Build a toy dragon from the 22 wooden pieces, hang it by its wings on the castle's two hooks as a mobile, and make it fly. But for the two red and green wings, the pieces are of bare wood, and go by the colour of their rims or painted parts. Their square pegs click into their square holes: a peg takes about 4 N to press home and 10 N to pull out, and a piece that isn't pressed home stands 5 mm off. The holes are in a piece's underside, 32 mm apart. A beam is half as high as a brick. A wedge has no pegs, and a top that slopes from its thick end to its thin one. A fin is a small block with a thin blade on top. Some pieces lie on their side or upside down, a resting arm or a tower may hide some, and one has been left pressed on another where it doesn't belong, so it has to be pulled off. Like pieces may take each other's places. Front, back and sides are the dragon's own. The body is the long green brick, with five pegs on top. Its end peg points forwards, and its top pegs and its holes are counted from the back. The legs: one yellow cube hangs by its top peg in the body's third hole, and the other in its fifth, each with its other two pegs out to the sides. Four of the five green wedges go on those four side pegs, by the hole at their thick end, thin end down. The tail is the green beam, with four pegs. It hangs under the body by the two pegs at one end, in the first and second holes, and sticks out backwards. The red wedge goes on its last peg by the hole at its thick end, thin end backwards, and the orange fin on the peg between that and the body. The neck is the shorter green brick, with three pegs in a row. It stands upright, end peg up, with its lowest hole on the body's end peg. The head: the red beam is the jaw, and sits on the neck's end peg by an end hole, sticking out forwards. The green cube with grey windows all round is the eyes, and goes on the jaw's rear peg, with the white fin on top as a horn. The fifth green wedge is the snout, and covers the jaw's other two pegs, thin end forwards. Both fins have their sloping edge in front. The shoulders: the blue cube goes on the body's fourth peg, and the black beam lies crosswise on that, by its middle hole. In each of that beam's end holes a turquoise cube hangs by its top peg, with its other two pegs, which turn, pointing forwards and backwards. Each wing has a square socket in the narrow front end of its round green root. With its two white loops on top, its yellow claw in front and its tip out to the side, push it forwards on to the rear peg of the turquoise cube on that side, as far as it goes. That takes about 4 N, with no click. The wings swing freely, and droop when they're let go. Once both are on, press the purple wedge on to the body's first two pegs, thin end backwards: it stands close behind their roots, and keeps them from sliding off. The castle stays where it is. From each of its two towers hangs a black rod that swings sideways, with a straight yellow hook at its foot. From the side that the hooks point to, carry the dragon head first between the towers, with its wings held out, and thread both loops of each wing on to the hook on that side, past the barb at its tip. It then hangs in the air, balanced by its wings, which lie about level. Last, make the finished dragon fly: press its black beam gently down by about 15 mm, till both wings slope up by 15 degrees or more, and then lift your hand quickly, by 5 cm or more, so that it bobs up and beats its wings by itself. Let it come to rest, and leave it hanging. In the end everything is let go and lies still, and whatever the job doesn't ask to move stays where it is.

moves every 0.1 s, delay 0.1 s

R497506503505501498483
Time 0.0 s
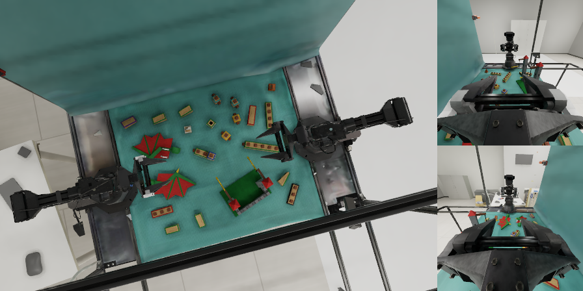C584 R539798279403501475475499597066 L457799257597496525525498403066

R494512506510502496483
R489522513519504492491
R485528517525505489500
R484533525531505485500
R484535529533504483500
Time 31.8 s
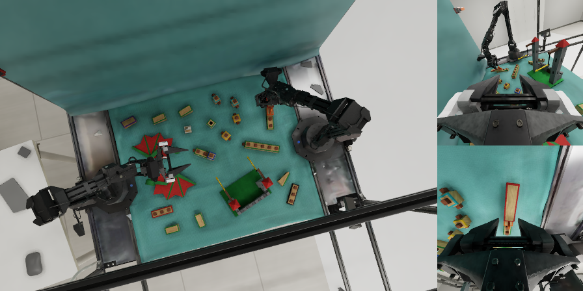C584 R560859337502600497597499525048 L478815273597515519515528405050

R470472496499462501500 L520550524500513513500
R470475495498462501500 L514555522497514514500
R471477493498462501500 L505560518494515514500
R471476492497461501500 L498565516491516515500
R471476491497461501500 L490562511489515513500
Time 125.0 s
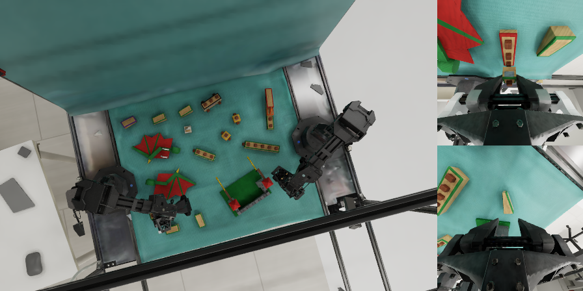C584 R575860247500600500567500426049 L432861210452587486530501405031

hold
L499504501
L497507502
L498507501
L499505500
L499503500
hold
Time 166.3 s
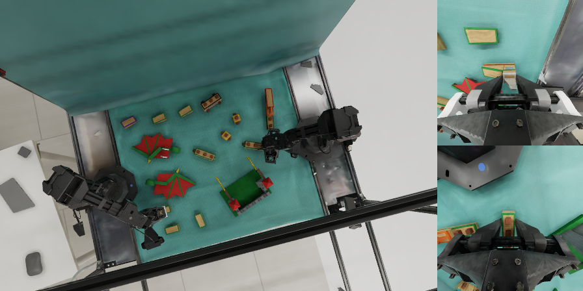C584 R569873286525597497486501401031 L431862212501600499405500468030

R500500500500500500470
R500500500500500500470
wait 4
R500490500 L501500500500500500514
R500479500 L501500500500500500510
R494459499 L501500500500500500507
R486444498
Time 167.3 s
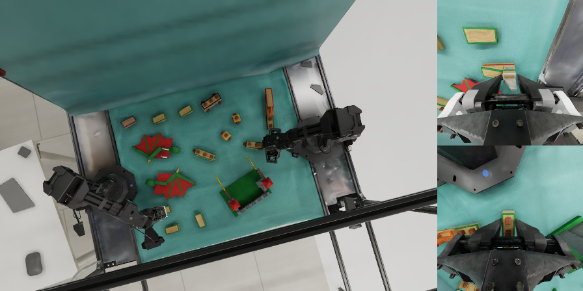C584 R570868286527596497487501401031 L431863212500600499405500469039

R484430497 L502489499
R485422497 L501479499
R492418498 L503460498
R499417500 L505447498
R504428504503510503490 L526450502497491498500
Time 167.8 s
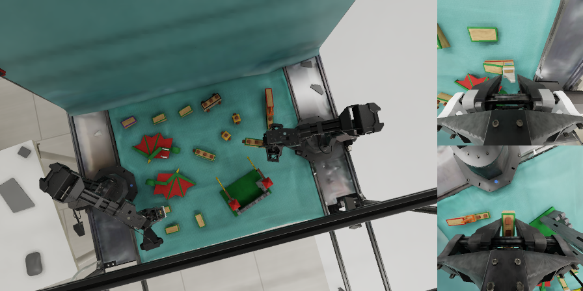C584 R567836285527596497487501401031 L431852212499600500405499469039

R506438506505519503490 L548459507495484497500
R502461508508529504490 L564474518494478497500
R497480510511536504490 L570484525494476496500
R493491511511539504490 L568490533494476495500
R492495511511540505490 L567492538494477494500
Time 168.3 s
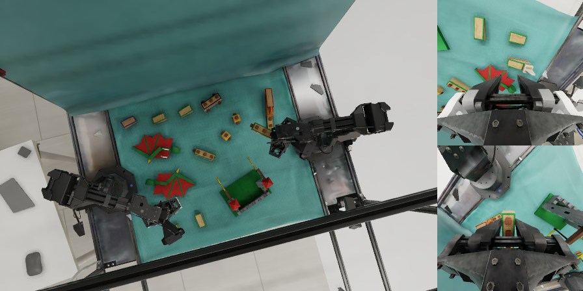C584 R569822288525597500446514417031 L454842220503600493418498443039

R492495511511540506490 L563493546495478494500
R493496511511540506490 L559494551495479494500
R493496511510540506490 L553496557496480493500
R494497511510540506490 L549496561497480493500
R495498511509540506490 L543497565498481492500
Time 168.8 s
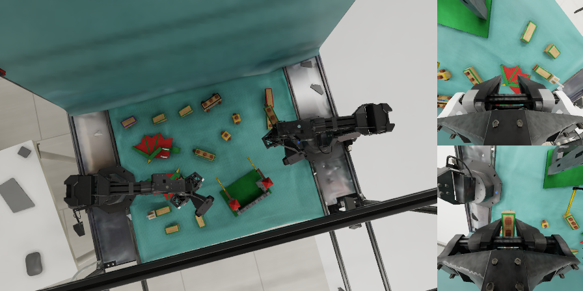C584 R567821292519598503407519469031 L477843242511599489440498420039

R495499511509540505490 L538497568498481492500
R495498512509541506490 L532497571498482492500
R496499512509541506490 L527498573499482492500
R496499512508540506490 L519511559500486493500
R496498512508540507490 L514522545500490494500
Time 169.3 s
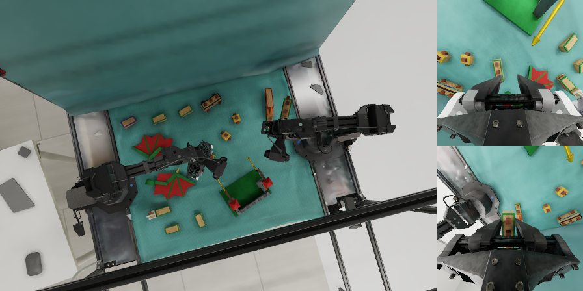C584 R565822296516599507406513533031 L489847272521597490463499407039

R496498512508540507490 L510528524501495496500
R496498512507540507490 L509528510501497496500
R496498512507541508490 L506522503501499497500
R496498512507541508490 L504517500
R496498512507540509490 L502507500
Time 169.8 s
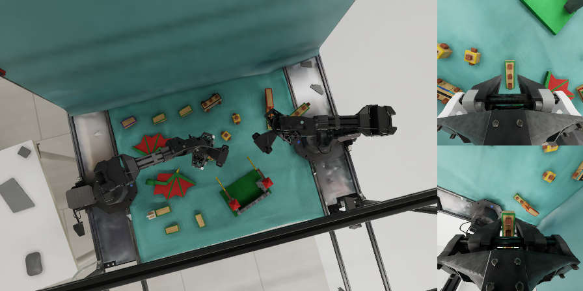C584 R564822301512599510444499583031 L491861278523597491467500406039

R496498513507540509490 L501500499
R496497513507540509490 L501496499
R496497513506541509490 L501496499
R497497513506541510490 L502495499
R497497513506540510490 L502495499
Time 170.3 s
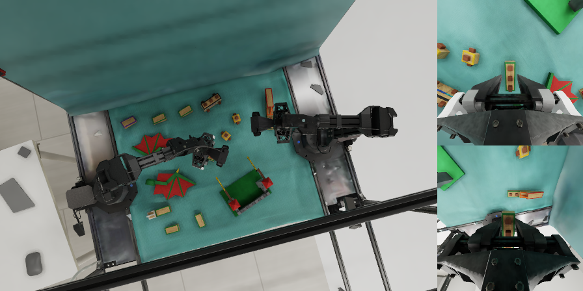C584 R564822306509599514506486599031 L492862278524597491467500406039

R497496513506540511490 L501495500
R497496514506540511490 L501495500
R497496514506540511490 L501495499
R497497514506541511490 L501495499
R497497514505540512490 L501496499
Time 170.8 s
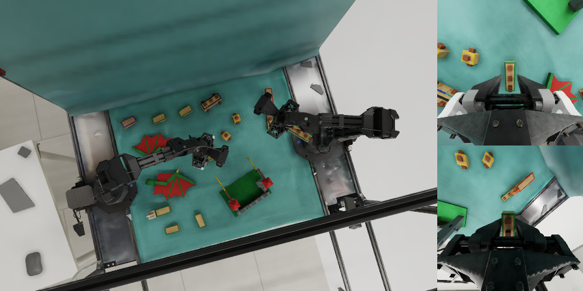C584 R564821311505598518565483574031 L492861277524597492467500406039

R497496514505540513490 L501498500
R497496514505540513490
R498497514505540513490
R495511514505536512490
R492525515505532511490
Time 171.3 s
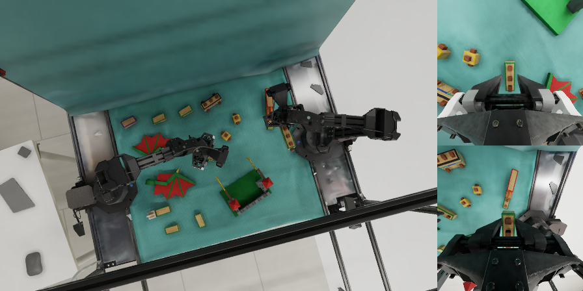C584 R564822315501597523598494521031 L492861277525597492467500406039

R492548511503519507490
R494565508502508503490
R499568504501502502490
R503566503
R503556502
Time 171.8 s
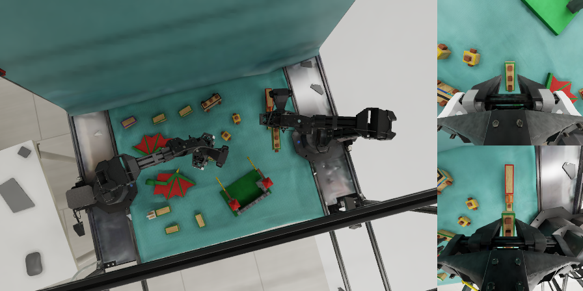C584 R564849317500597525600499505031 L492861277525597492467500406039

R501547502
R498533502
R498524502
R497512502
R498505502
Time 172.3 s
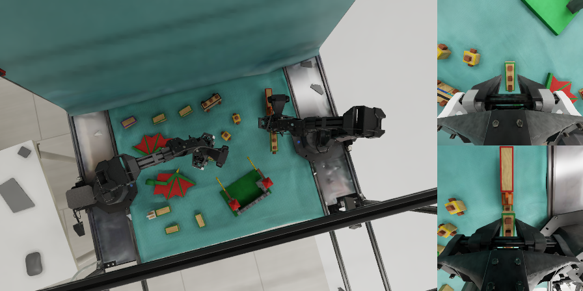C584 R565864317499597525600500504031 L492861277525597492467500406039

R498501502
R498500502
R497499502
R498499502
R497499502
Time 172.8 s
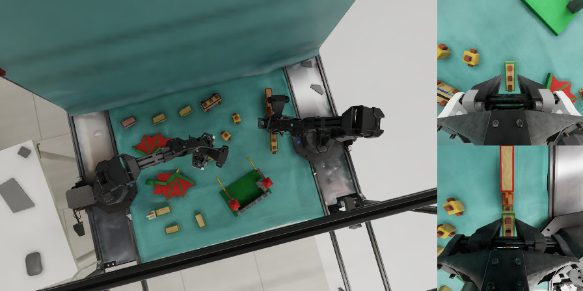C584 R565864317499597525600500504031 L492861277525597492467500406039

R498499501
R498499501
R498499501
hold
R498501504
R498502507
R498502508
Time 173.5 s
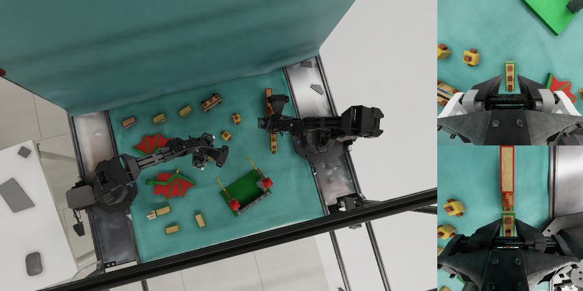C584 R564864319499597526600500504031 L492861277525597492467500406039

R498503507
R498503505
R498503503
R499501501
hold
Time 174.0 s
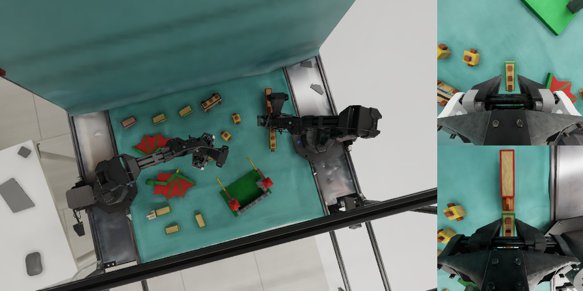C584 R564866320499597526600500503031 L492861277525597492467500406039

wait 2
R501501501
R501503501
R501504501
R502505500
R503504500
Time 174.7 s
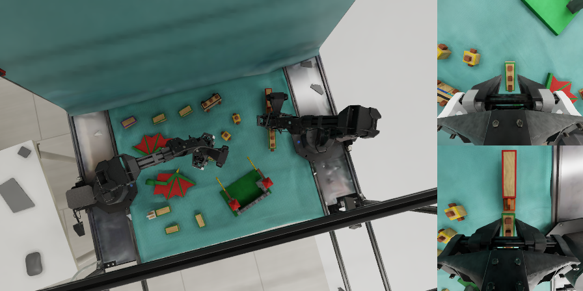C584 R563866321498597526600501505031 L492861277525597492467500406039

R504503499
R504503499
R505503499
R504502500
R504503499
R504502499
R504502500
R504502500
R504502499
R504502500
R503502500
R502499500
R500495500
R502495499
R501494498
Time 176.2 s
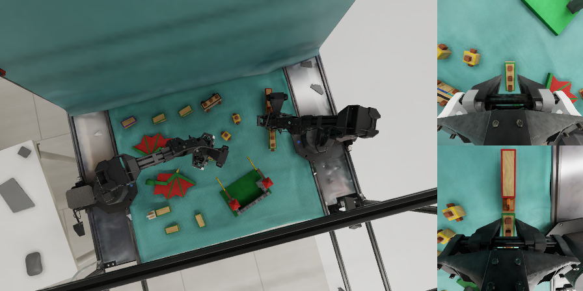C584 R564866321499597526600500504031 L492861277525597492467500406039

R500496499
R499499500
hold
hold
hold
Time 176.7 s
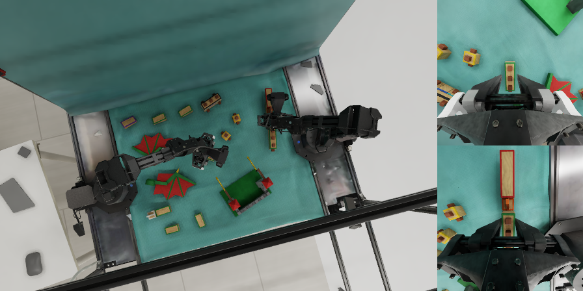C584 R564866321499597526600500503031 L492861277525597492467500406039

hold
hold
hold
hold
R501502500
R502504500
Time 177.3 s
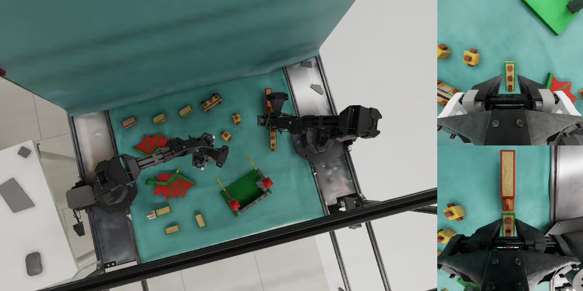C584 R564866321499597526600500504031 L492861277525597492467500406039

R500504501
R500505501
R500504500
R501503500
R501502500
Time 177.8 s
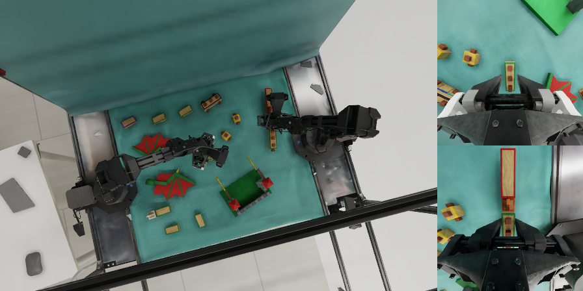C584 R564867321498597526600501505031 L492861277525597492467500406039

hold
hold
hold
hold
hold
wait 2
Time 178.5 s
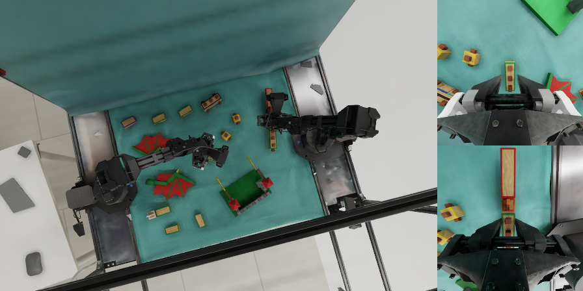C584 R564867321498597526600500504031 L492861277525597492467500406039

R500501500
R500504500
R501506500
R502506499
R503507499499500499490
R504508499
R504507499
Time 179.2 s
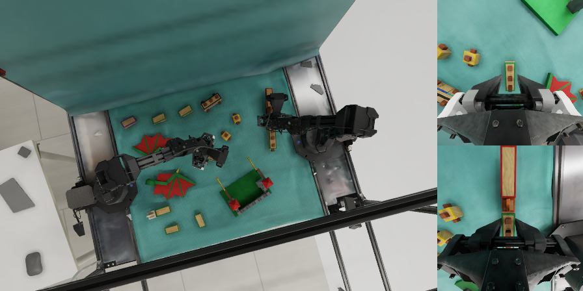C584 R564869321498597526600501504031 L492861277525597492467500406039

R504505499
R503505499
R503505499
R501503499
R499501500
R498500500500500500490
R498499500
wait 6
R499500500500500500519
R498500500500499500519
R498500500500500500516
hold
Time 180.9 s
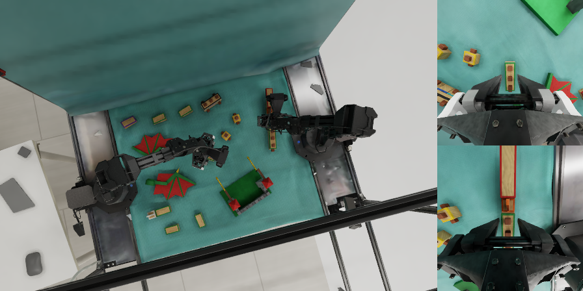C584 R564870321499597526600500504049 L492861277525597492467500406039

R498499500
R498499500
R498499500
R498499500
R498499500
R499490498
R500482496
R502470482493501498500
R504463470486501496500
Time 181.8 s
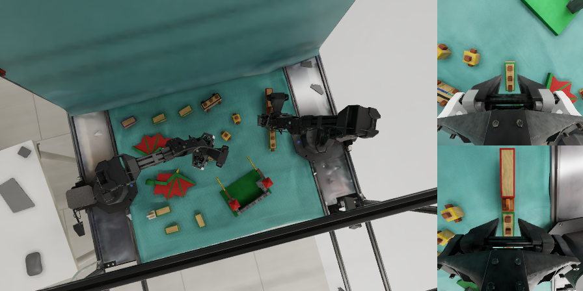C584 R565864319500597524600500503049 L492861277525597492467500406039

R504471458476501496500
R503482452469500496500
R501493457470501499500
R499498464473502502500
R497505473481502503500
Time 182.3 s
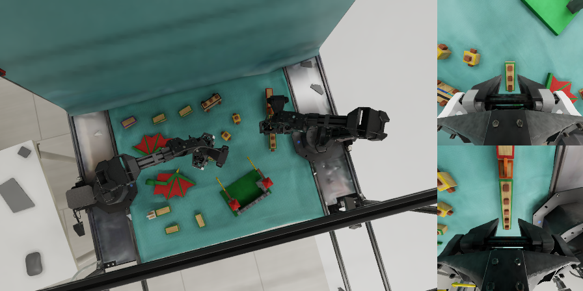C584 R565857301503599485600498505049 L492861277525597492467500406039

R500511480487501502500
R502510488493501500500
R503506494496501499500
R504504497
R504503498
